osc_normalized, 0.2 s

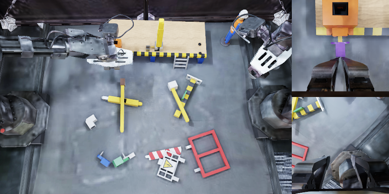R 88 -322 212, 0 0 -100, 63 -77 0, 41. L 191 125 56, 27 -3 -96, -6 -100 2, 2. Camera -177 20 787, 31 -1 -95, -3 -100 0

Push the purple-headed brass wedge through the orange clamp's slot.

[0.011, 0.180, 0.044, -0.020, 0.019, 0.117, -0.47, -0.059, 0.046, 0.097, 0.006, 0.012, 0.001, 0.98]
